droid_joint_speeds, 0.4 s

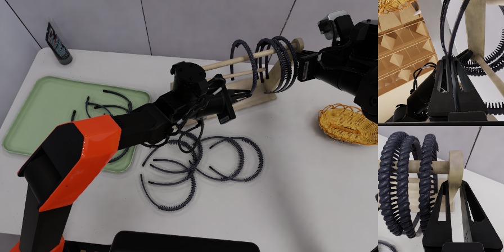R joints 8 109 -95 15 15 -8, 501 -218 215, 78 36 -51, 42 -91 0, 12. L joints -43 124 -87 -23 -19 -155, 410 -106 165, 46 -85 -26, 87 38 30, 2. Camera 67 -3 657, 44 5 -89, 11 -99 0

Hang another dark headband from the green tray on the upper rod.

[0.00, 0.00, 0.00, 0.00, 0.00, 0.00, 1.00, -0.08, 0.40, -0.80, 0.39, 0.07, -0.05, 1.00]
